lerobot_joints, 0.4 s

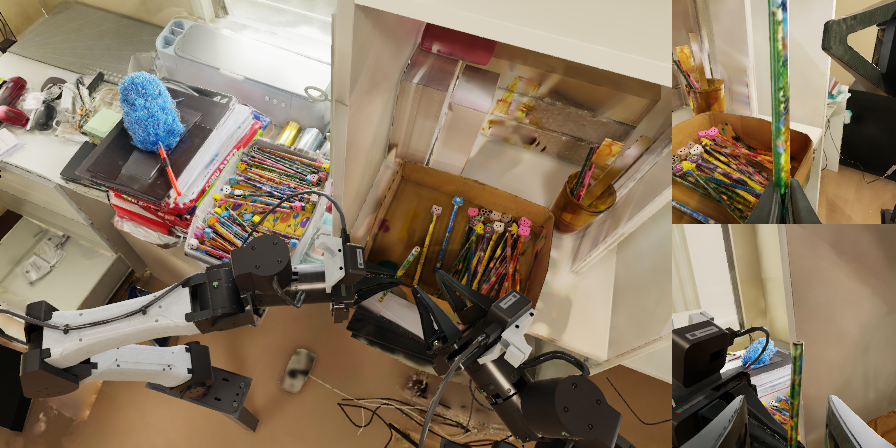R joints 73 42 58 -5 21 2, 138 -70 461, 61 77 18, 79 -61 -10, 39. L joints -58 59 58 0 11 0, 168 -20 395, 35 -93 -1, -93 -35 0, 6. Camera -97 -2 962, 50 13 -86, 28 -96 2
{"right_j1.pos": 72.7, "right_j2.pos": 42.1, "right_j3.pos": 58.4, "right_j4.pos": -5.2, "right_j5.pos": 20.8, "right_j6.pos": 1.9, "right_grip.pos": 39, "left_j1.pos": -58.1, "left_j2.pos": 58.8, "left_j3.pos": 58.4, "left_j4.pos": 0.1, "left_j5.pos": 11.3, "left_j6.pos": -0.2, "left_grip.pos": 6}

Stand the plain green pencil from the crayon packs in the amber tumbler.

{"right_j1.pos": 66.0, "right_j2.pos": 49.3, "right_j3.pos": 57.8, "right_j4.pos": 5.9, "right_j5.pos": 13.0, "right_j6.pos": 7.7, "right_grip.pos": 41, "left_j1.pos": -58.2, "left_j2.pos": 58.7, "left_j3.pos": 58.5, "left_j4.pos": 0.9, "left_j5.pos": 11.5, "left_j6.pos": -0.6, "left_grip.pos": 0}
